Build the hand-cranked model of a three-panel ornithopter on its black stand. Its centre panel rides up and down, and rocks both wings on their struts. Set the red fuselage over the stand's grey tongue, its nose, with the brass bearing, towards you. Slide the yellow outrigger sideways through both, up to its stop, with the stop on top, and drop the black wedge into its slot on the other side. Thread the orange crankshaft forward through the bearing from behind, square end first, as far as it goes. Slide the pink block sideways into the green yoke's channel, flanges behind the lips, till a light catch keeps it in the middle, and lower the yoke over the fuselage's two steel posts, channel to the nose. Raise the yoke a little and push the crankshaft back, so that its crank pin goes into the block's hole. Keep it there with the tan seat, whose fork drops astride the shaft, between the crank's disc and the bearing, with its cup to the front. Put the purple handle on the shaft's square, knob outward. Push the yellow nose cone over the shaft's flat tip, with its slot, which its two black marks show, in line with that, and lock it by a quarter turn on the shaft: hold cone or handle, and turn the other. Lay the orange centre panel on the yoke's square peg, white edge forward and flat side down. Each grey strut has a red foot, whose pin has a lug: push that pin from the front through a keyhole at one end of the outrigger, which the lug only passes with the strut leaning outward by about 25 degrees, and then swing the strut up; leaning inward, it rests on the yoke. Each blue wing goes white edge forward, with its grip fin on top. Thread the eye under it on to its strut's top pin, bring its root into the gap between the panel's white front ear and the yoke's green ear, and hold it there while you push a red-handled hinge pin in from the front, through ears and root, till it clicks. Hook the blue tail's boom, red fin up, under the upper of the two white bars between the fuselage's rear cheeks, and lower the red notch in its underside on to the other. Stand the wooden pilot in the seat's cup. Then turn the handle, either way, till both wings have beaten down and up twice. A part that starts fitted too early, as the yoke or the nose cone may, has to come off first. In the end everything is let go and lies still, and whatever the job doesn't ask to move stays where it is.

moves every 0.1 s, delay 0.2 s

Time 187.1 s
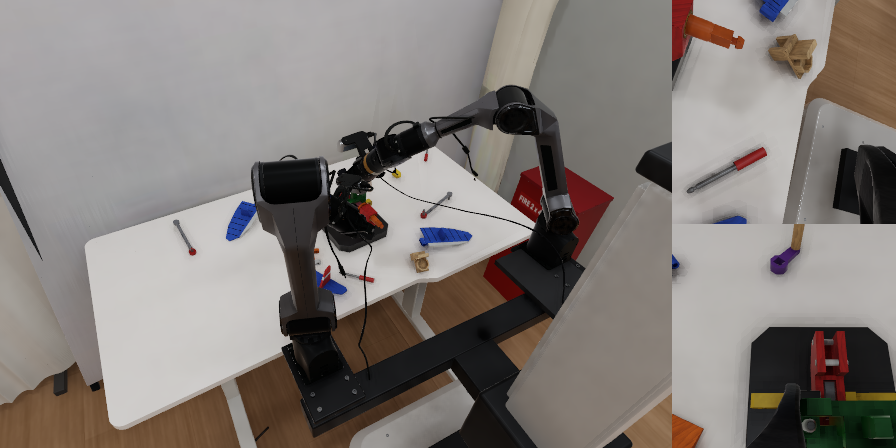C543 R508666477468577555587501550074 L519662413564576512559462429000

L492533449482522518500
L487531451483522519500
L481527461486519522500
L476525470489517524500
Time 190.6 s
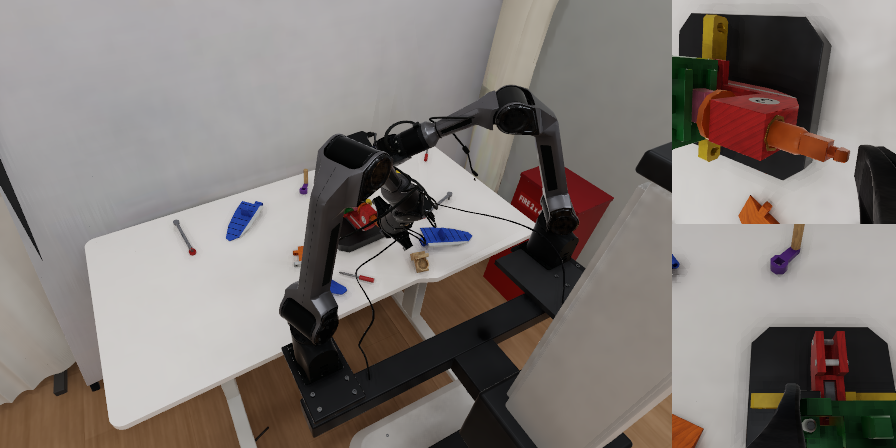C543 R508666477468577555587501550074 L529680442489584553555549433000

L497500508
L496500508
L495499508
L496499506
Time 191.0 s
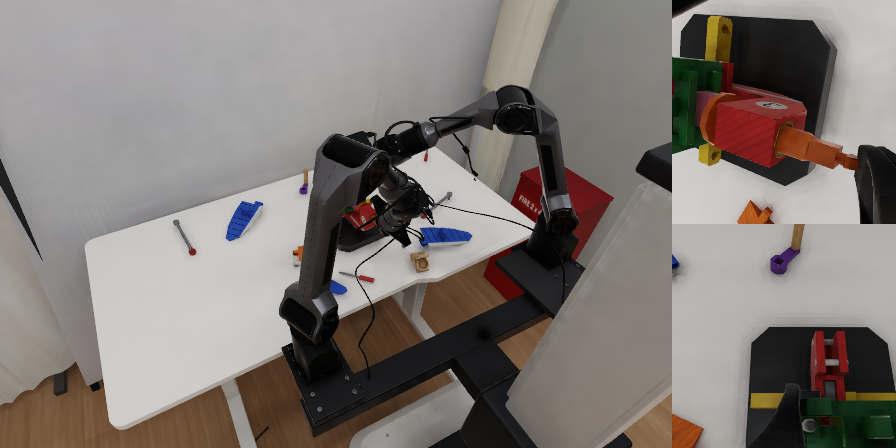C543 R508666477468577555587501550074 L529680444490585552557548433000

L496499506
L495500506
L496500505
L497499505
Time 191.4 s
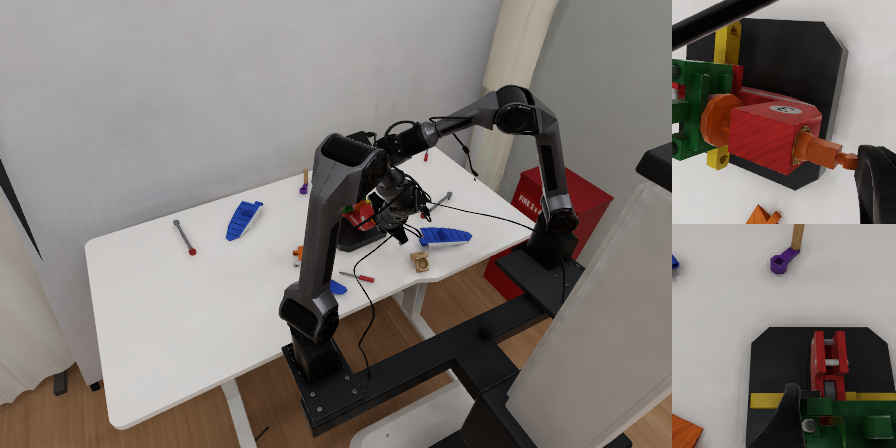C543 R508666477468577555587501550074 L528680446491585553556548433000

L496499506
L496498504
L497499502
L498499501
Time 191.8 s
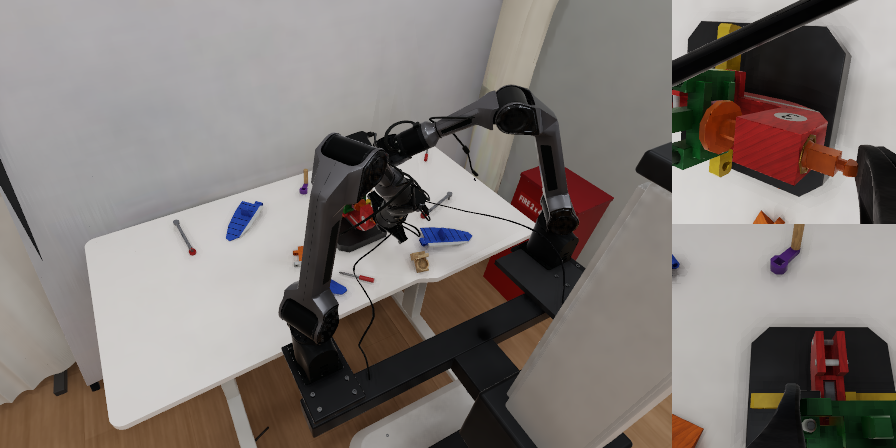C543 R508666477468577555587501550074 L527680447491585553556548432000

L498499501
L498499501
L498499501
L498499500
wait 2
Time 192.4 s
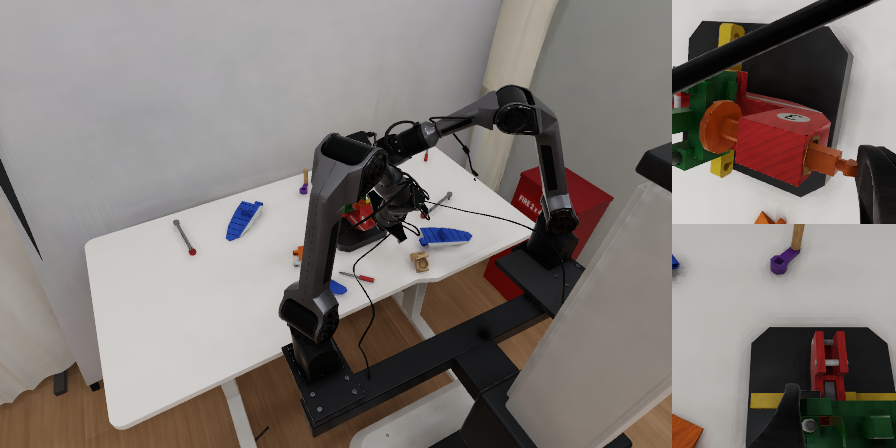C543 R508666477468577555587501550074 L527680448491585552556548432000

hold
R500500500500500500514
R500500500500500500507
R499500500
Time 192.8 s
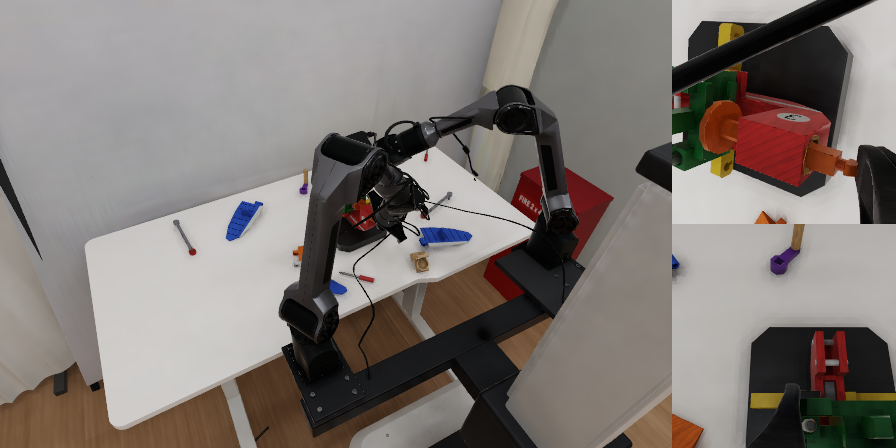C543 R508666477468577555587501550077 L527680448491585552556548432000

hold
hold
hold
hold
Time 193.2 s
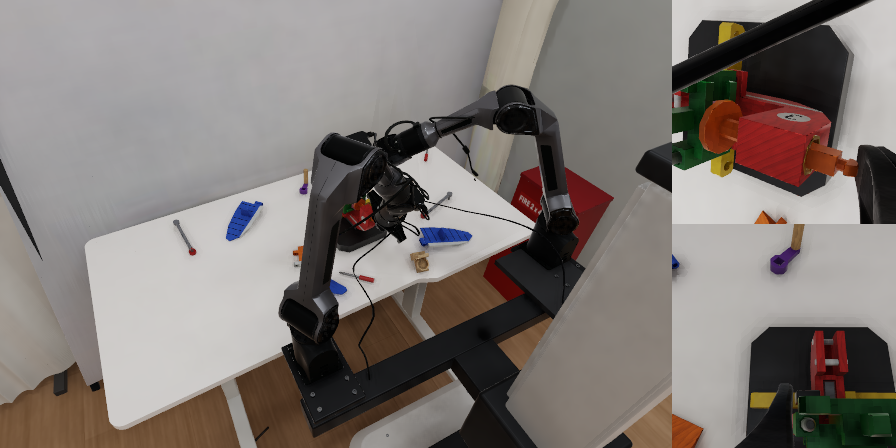C543 R508666477468577555587500550081 L527680448491585552556548432000

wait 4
R501496497
R502493493
R507483489
R512475484
R521465484499497502500
R528459487499495503500
R536453491499494504500
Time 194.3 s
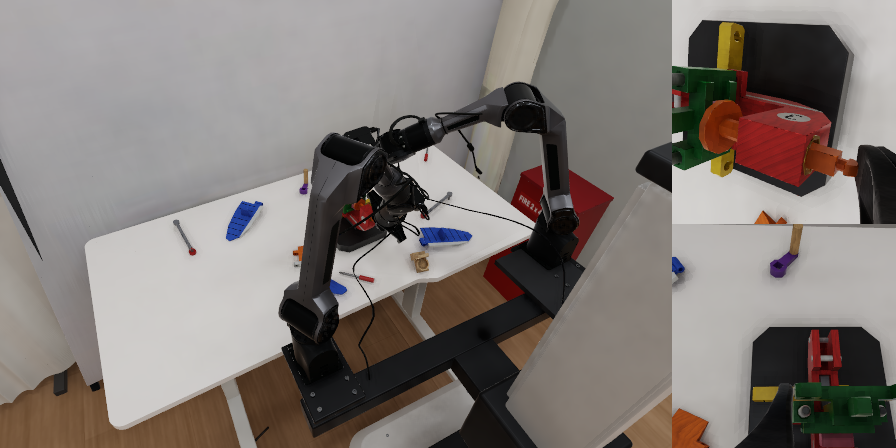C543 R511658473467576555587501550081 L527680448491585552556548432000

R540450494499492506500
R545453494500491507500
R548456494501491508500
R550472492503491509500
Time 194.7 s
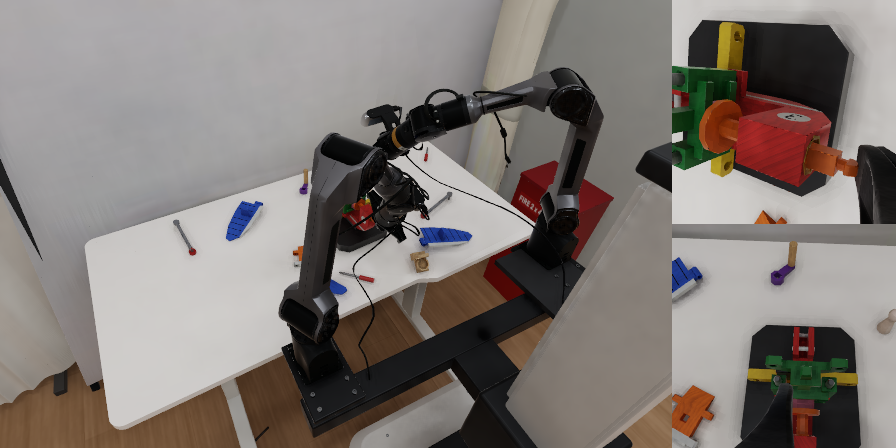C543 R524641471459575552583506556081 L527680448491585552556548432000

R552487491505491510500
R551510486504490510500
R550524482504489510500
R544533476502489509500
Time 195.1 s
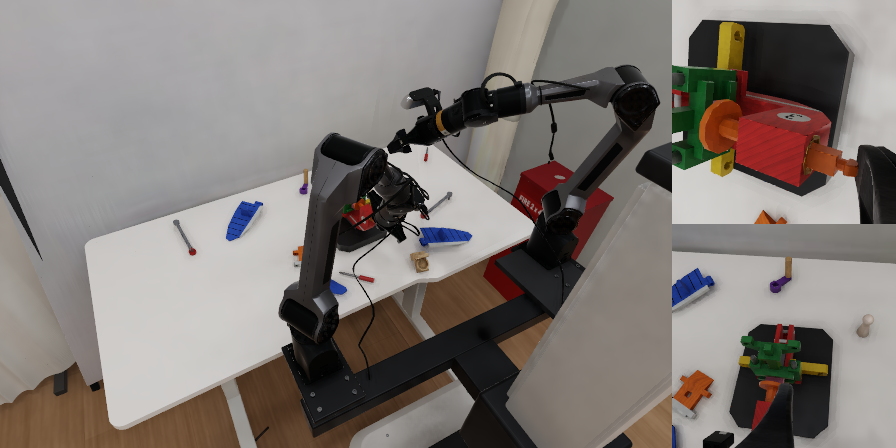C543 R542634468447568551576512564081 L527680448491585552556548432000

R540536472500489508500
R528529475499490506500
R519521479499492505500
R508511487499495504500
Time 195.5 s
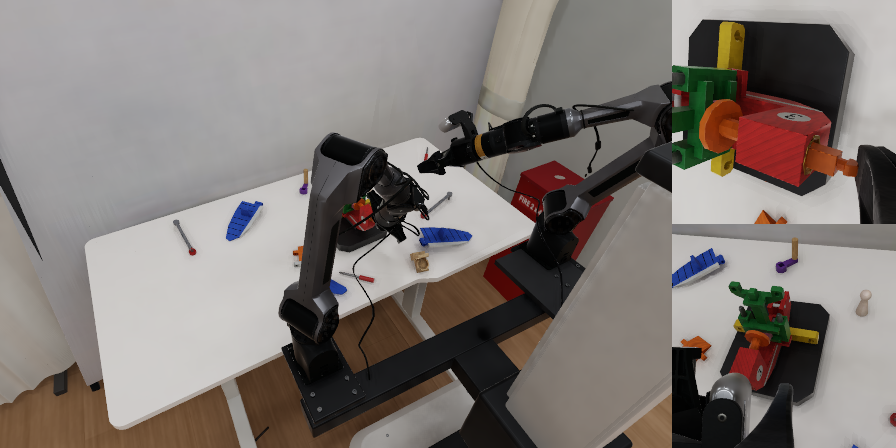C543 R558645461437563545568516572081 L527680448491585552556548432000

R502505493499497503500
R499501496
R499501497
R500501497
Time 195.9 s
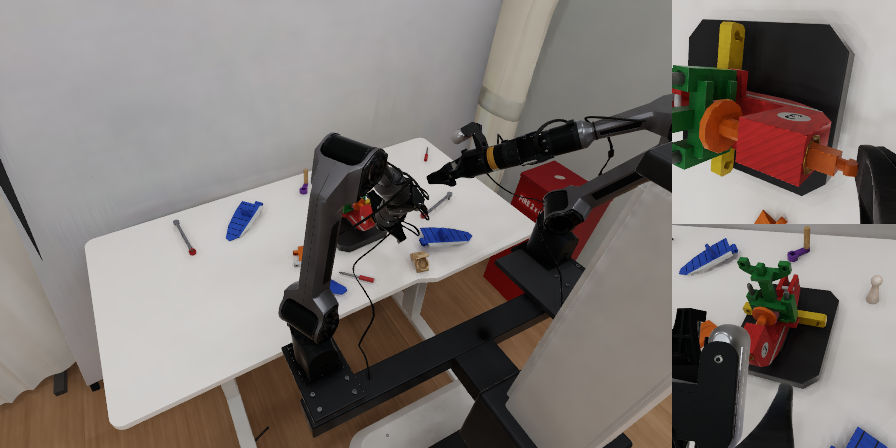C543 R560648458434561543565518574081 L527680448491585552556548432000

R500501497
R500502497
R500502498
hold
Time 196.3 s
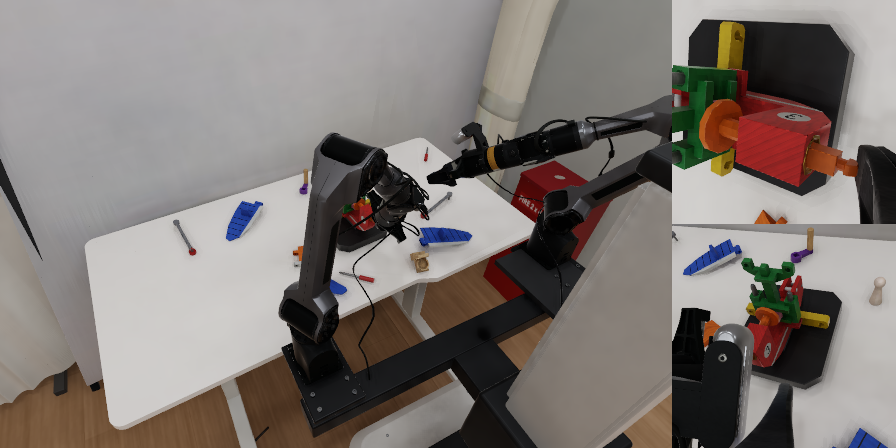C543 R559648458433561542564519575081 L527680448491585552556548432000

hold
hold
hold
L502499497
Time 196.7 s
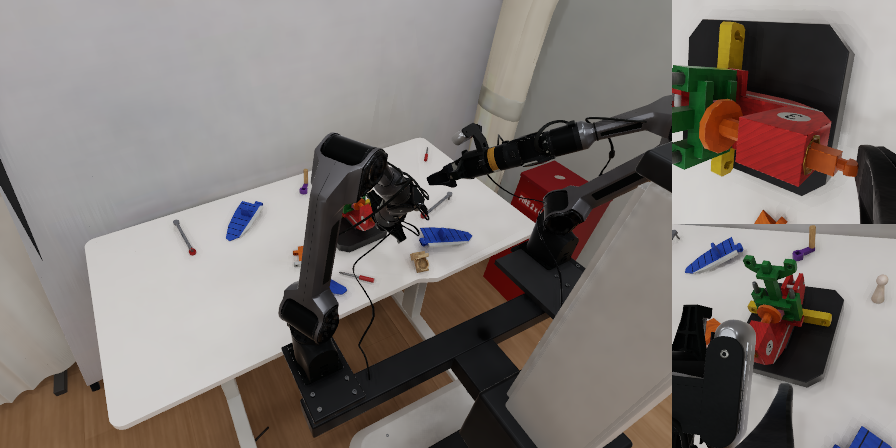C543 R560648458433561542564519575081 L527680448491585552556548432000

L503498494
L503491487
L505484481
L512486467495506497500
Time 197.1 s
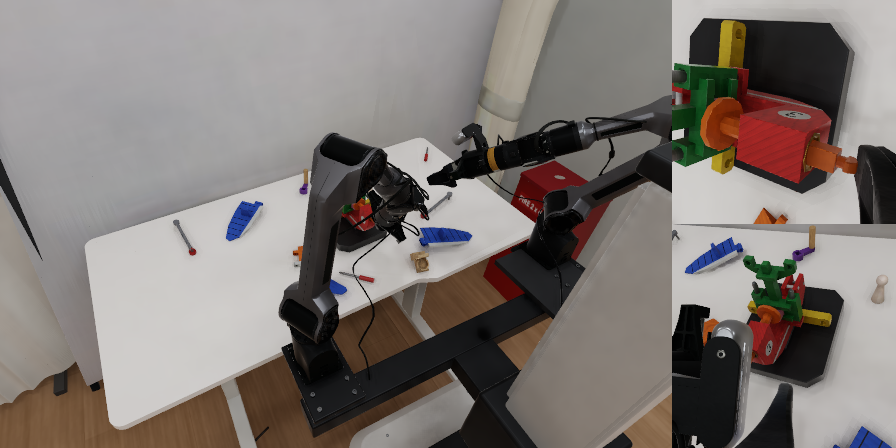C543 R560648458433561542564519575081 L526679447490584553556549433000

L519491456491513495500
L530504450488521491500
L539515449487526487500
L549522454491529483528
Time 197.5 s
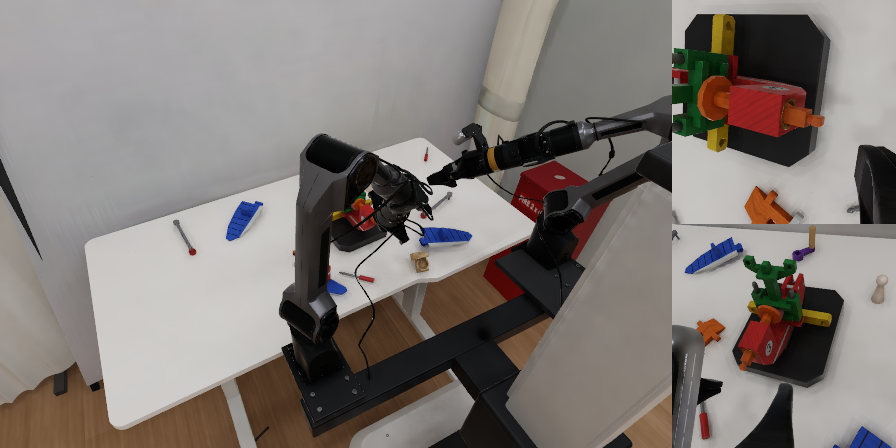C543 R560648458433561542564519575081 L529674435497588547552542426000

L553524460495529480528
L552519468502527478518
L549514474508525478500
L536508486516520480500
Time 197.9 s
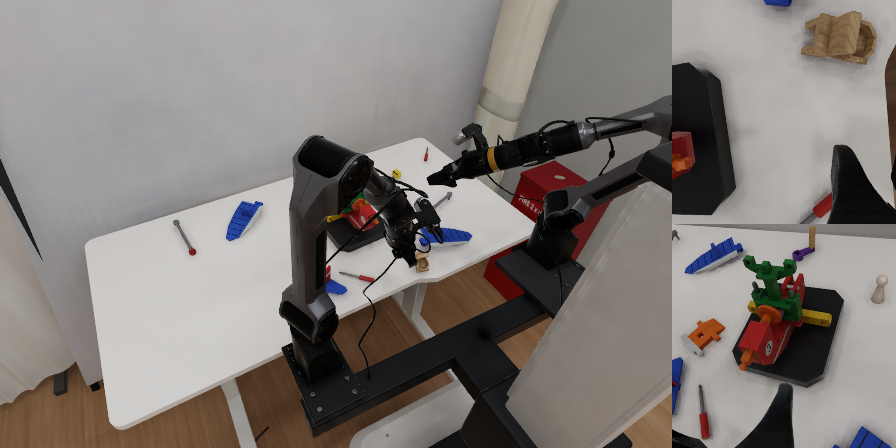C543 R560648458433561542564519575081 L543681421527590535533526409027

L527502494521516482500
L512504512528511490500
L502508526530504495500
L497511529525501500500
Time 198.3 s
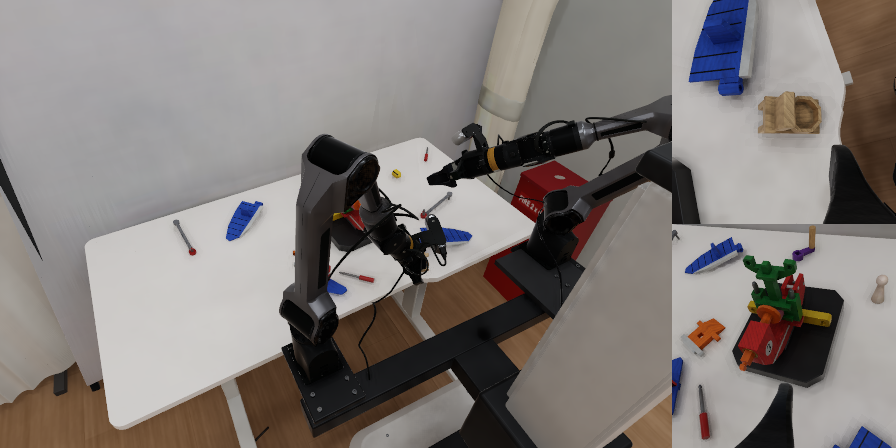C543 R560648458433561542564519575081 L551683417550575543520539410027

L494512526520499501500
L496508516512499501500
L498505508506499500500
L499503503
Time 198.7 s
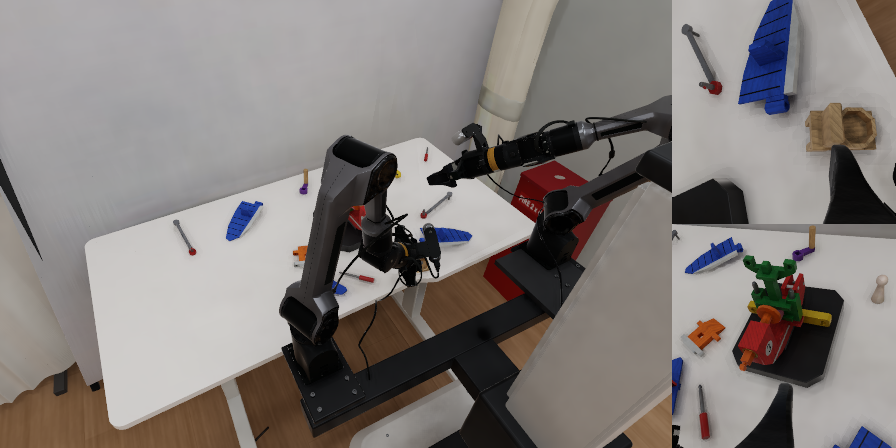C543 R560648458433561542564519575081 L550686425551563558519558421027

L500503501
L500503501
L500503501
hold
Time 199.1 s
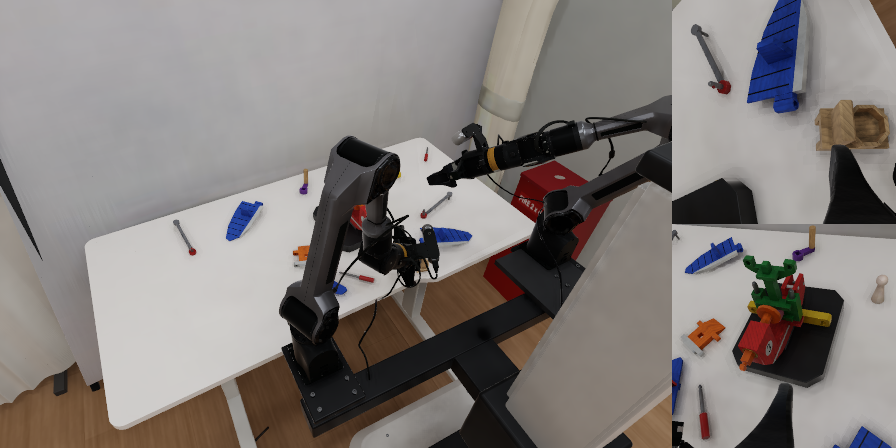C543 R560648458433561542564519575081 L550686426551563559519559422027

hold
hold
hold
hold
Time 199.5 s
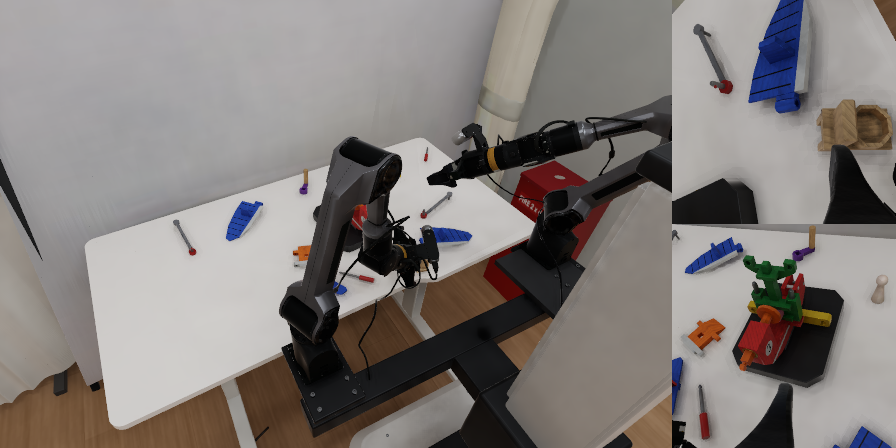C543 R560648458433561542564519575081 L550687426551562560520560422027

L505504502
L510508506
L516512513501501499500
L522514518
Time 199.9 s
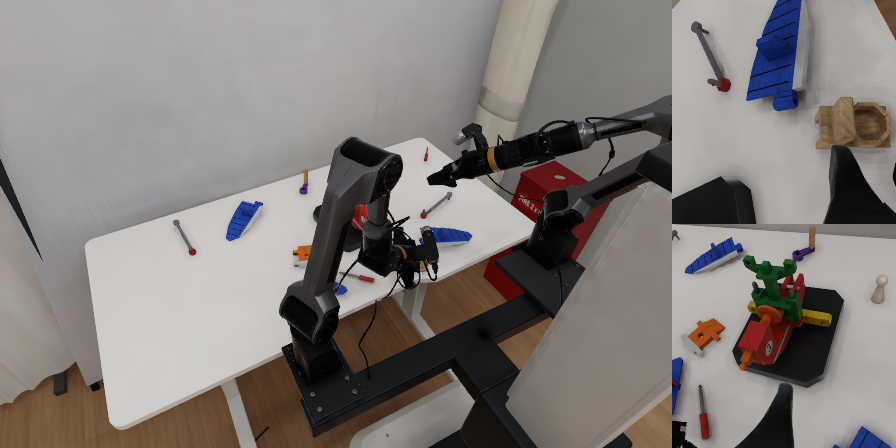C543 R560648458433561542564519575081 L550689426550563560520559422027

L520512519
L516509517502500498500
L511505512
L508502509
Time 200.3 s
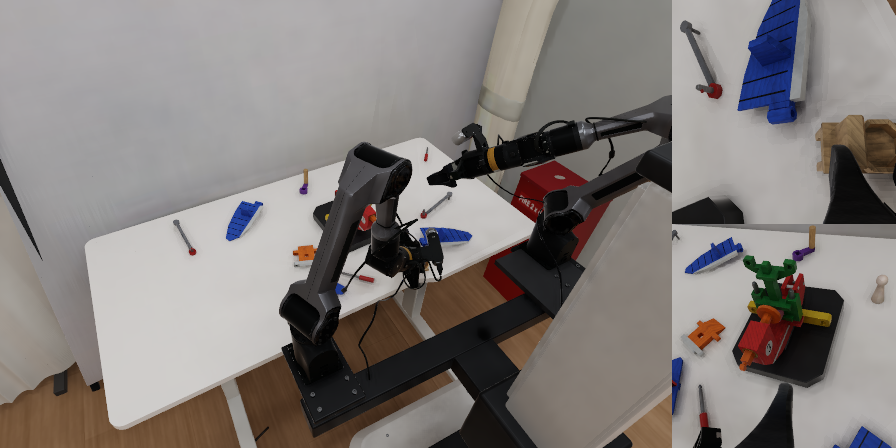C543 R560648458433561542564519575081 L555694431550562560520559422027

L506499506
L505498505
L504497504501500499484
L504497504501500499484
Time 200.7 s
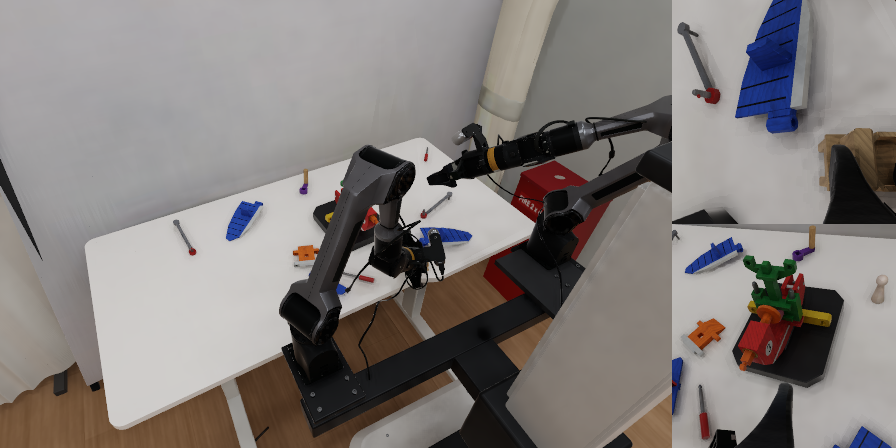C543 R560648458433561542564519575081 L556696433550562561520560422027

L504497504501500499493
L503498502
L503498502
L502499501
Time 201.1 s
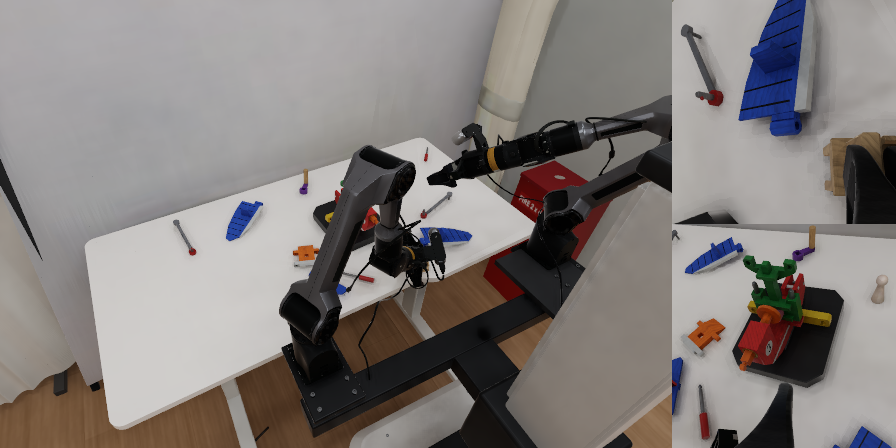C543 R560648458433561542564519575081 L557695433551561561521560423012

L501500500499501500488
L501500499499501500488
L500500499499500500491
L499501499499500500491
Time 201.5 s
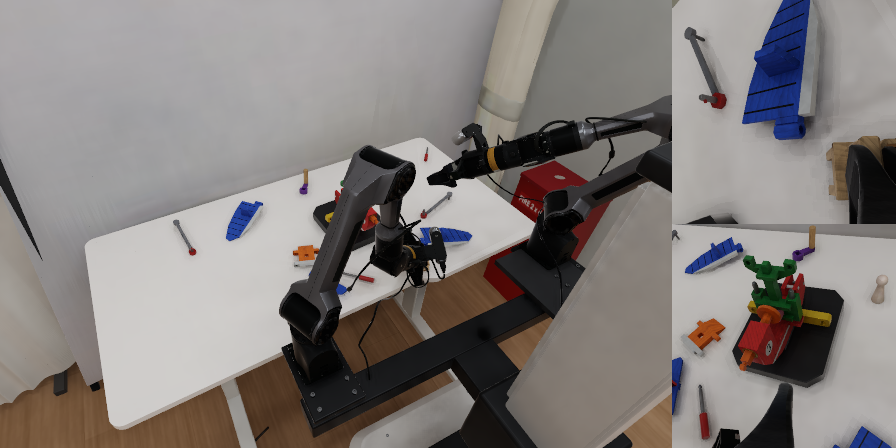C543 R560648458433561542564519575081 L557695434551560561521560423009

L499501499499500500491
L499501500
L500501499
hold
L499500500
L500495499
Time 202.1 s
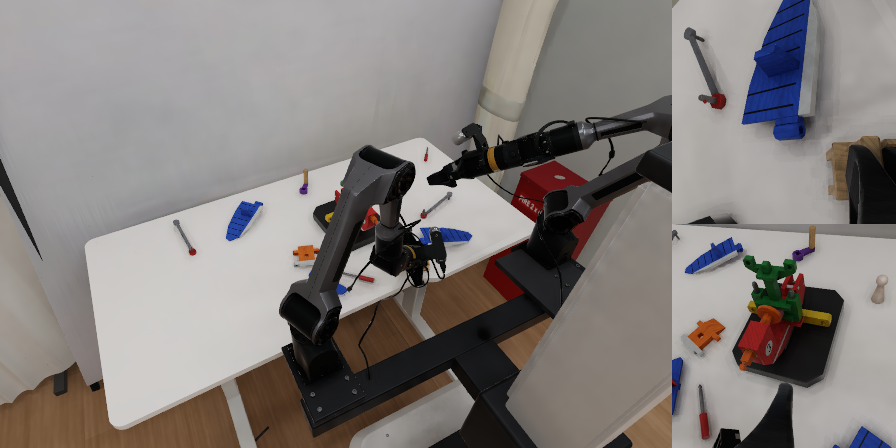C543 R560648458433561542564519575081 L557695434551560561521560423009

L501490499
L498477500501500501491
L495464503503498502491
L482454505504495505491
